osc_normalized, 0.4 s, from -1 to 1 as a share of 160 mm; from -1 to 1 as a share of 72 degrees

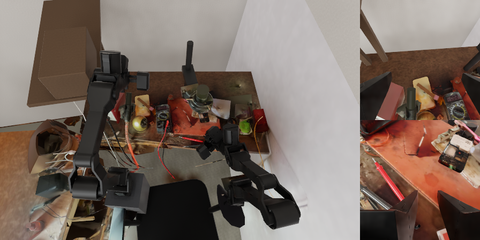R 253 -108 45, 62 46 -64, 68 -72 14, 24. L 358 227 299, 78 -1 -63, -1 -100 0, 86. Camera -158 6 949, 47 2 -88, 8 -100 2

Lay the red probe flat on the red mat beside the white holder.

[-0.095, 0.113, -0.026, -0.184, 0.101, 0.347, 0.53, 0.000, 0.000, 0.000, 0.000, 0.000, 0.000, -1.00]
